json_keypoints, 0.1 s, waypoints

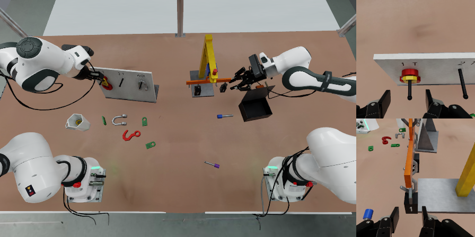R 448 -276 142, -7 79 -61, 100 8 -1, 41. L 435 440 236, 34 -7 -94, -14 -99 2, 58. Camera -53 19 935, 36 1 -93, -1 -100 -1
{"right": {"points": [456.4, -371.1, 215.8, 418.2, -278.8, 142.7, 478.8, -274.2, 142.1]}, "left": {"points": [393.8, 448.1, 348.4, 429.4, 401.4, 236.7, 440.0, 479.1, 235.1]}}

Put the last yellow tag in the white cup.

{"right": {"points": [456.1, -370.4, 216.4, 417.5, -278.6, 142.9, 478.2, -273.8, 142.2]}, "left": {"points": [400.3, 443.8, 318.2, 439.2, 398.8, 206.8, 448.9, 476.9, 206.5]}}
